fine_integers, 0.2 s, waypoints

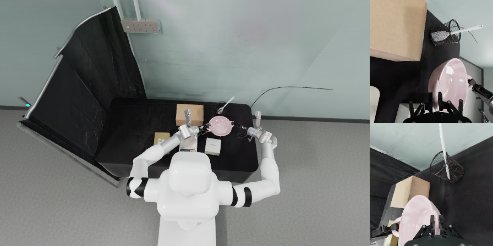R 564 -306 144, 60 66 -44, 17 -65 -74, 8. L 516 -105 144, 54 -58 -62, 15 -65 74, 10. Camera -150 8 1377, 49 3 -87, 9 -100 1
56438,-30613,14427,-21279,1511,-8182,840,51569,-10526,14412,22511,4716,5767,1027

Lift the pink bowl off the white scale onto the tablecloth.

57240,-33947,12745,-21308,1879,-8369,0,52595,-13753,12738,22592,4442,5570,0
